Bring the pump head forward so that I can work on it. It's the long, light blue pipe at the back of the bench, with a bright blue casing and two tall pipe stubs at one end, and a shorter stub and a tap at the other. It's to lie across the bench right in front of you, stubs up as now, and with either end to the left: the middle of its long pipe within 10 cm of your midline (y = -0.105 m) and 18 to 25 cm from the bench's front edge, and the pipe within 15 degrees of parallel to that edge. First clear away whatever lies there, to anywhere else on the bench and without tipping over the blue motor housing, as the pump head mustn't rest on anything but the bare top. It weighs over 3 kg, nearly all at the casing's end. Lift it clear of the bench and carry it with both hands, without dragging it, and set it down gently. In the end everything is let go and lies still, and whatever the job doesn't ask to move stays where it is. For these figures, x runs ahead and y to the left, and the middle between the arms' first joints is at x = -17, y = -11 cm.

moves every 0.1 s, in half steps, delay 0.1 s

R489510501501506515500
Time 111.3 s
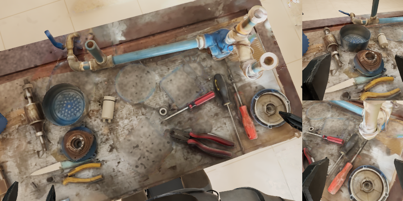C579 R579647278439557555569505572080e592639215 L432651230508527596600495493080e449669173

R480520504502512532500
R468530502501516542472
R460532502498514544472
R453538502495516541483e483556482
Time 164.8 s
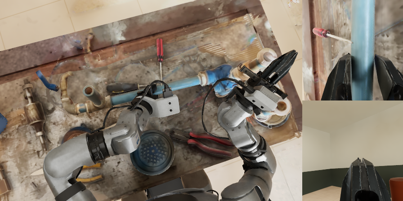C579 R568617296552440561580509441000e571671241 L502680293532572562518560422028e452639242

R503548524477500501500 L518486502504506495490
R500542519480500502500 L517490499504506495490
R500540519482500503500 L515492499504504495490
R501540517482498503500 L517492499504504495490
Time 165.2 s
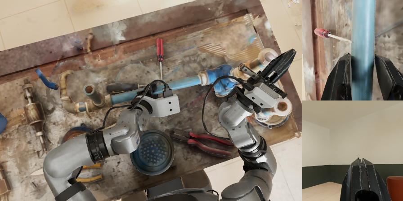C579 R569618297552441562579506440000e571672240 L502680293532571562518560422029e452639241

R501538517482498503500 L515492499503504497490
R501538517484498503500 L515492499501504496490
R499538516484498503500 L515492499501504496490
R499538516484498503500 L515492499501504496490
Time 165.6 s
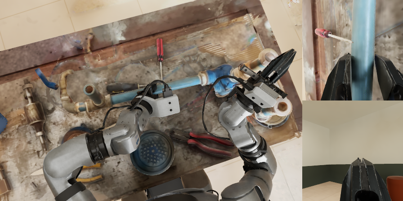C579 R569619297552441562579506439000e571672240 L502680293532571563518560422029e451639241

R485544514478500503535 L517492499501506496490
R469550511471500505535 L518492497501506496490
R500500500500500500527 L516492497501506496490
R500500500500500500508 L516496497501504496490
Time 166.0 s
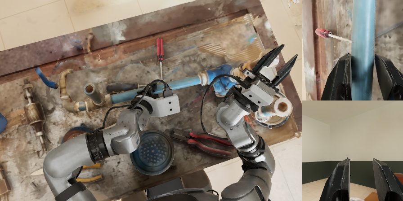C579 R567621299552446566580504440030e570672241 L502679293532571563518560422029e452639242

R513488498506502496500 L513496498
R505510504 L513496498
R503510503 L513496498
R503510503 L513496498
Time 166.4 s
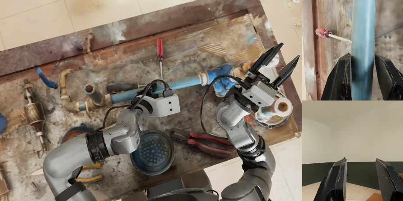C579 R567619298552444564580506440035e570672241 L502679293532571563518560422029e452639242

R503510503 L513496498
R503510503 L513496498
R502506501 L513496498
L513496498
L513496498
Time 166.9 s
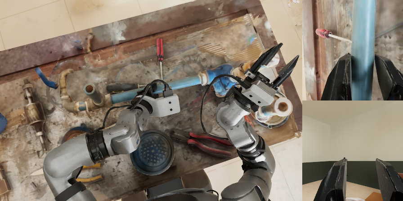C579 R568621299552445565580504440035e570672241 L502679293532571563518560422029e452639242

L513496498
L513496498
R497500497 L513496498
R493500496 L513496498
R489500496 L513496498
